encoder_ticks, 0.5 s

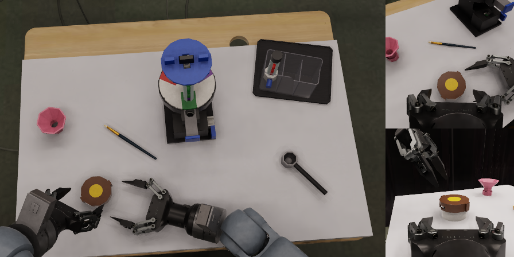R joints -52 77 -15 77 8 7 -28, 397 196 19, 34 91 -22, 94 -35 0, 81. L joints 53 -9 10 -121 -73 33 -11, 392 258 82, 46 -28 -84, -52 -86 0, 80. Camera 175 44 1147, 32 -2 -95, -7 -100 0
1451,2920,1880,2925,2141,2128,1733,81,2657,1945,2158,669,1221,2428,1927,80

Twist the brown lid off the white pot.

1496,2951,1833,2867,2156,2139,1766,80,2605,1871,2215,722,1265,2446,1927,80
